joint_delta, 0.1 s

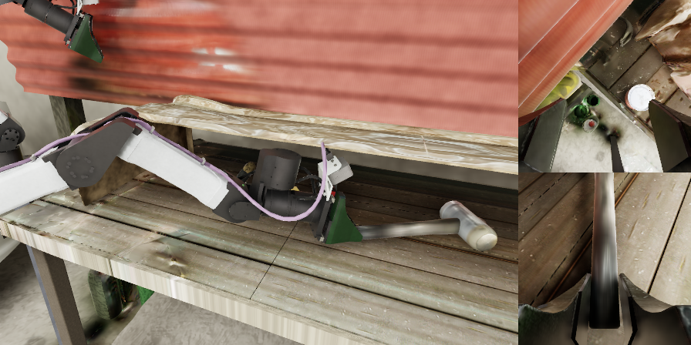R joints -8 159 121 27 8 1, 718 -371 25, 94 -27 -19, -28 -96 0, 28. L joints 17 58 75 -50 14 10, 276 295 309, 84 0 -54, 0 -100 -1, 87. Camera 337 -847 408, 32 85 -41, 94 -35 0

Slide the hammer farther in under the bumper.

R500501500501495500472
